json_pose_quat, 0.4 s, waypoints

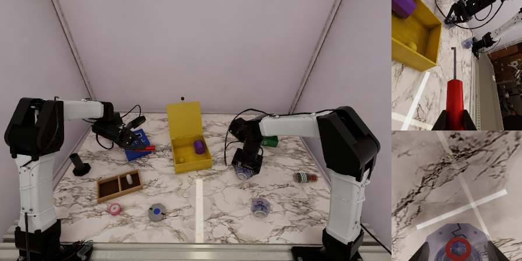R 305 -207 30, 0 0 -100, -43 -90 0, 61. L 325 194 141, -26 -91 -32, -54 -14 83, 18. Camera -163 4 643, 76 -1 -65, 0 -100 2
{"right": {"position": [0.305, -0.207, 0.030], "rotation": [0.001, -0.976, 0.219, 0.001], "gripper": 0.061}, "left": {"position": [0.325, 0.194, 0.141], "rotation": [0.577, 0.752, -0.312, 0.066], "gripper": 0.018}}

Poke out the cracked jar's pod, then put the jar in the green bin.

{"right": {"position": [0.307, -0.202, 0.072], "rotation": [0.027, -0.987, 0.157, -0.038], "gripper": 0.020}, "left": {"rotation": [0.578, 0.752, -0.311, 0.066], "gripper": 0.000}}
